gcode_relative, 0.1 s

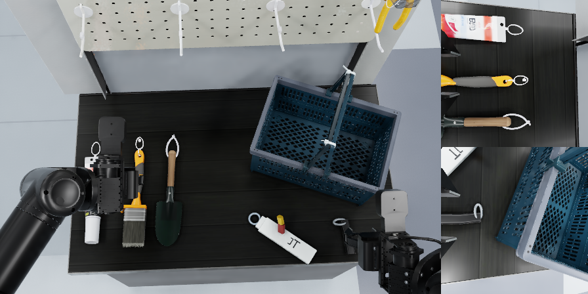R 330 -321 120, 46 2 -89, 5 -100 0, 44. L 489 172 107, 33 -1 -94, -4 -100 0, 43. Camera 147 -12 1186, 35 -2 -94, -7 -100 0

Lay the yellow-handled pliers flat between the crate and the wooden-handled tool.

T1 G91 G1 X2.7 Y-0.4 Z16.2 A0.0 B-3.8 C0.0 S49.8
T2 G91 G1 X-5.6 Y9.2 Z9.6 A-0.1 B-2.4 C0.1 S47.8
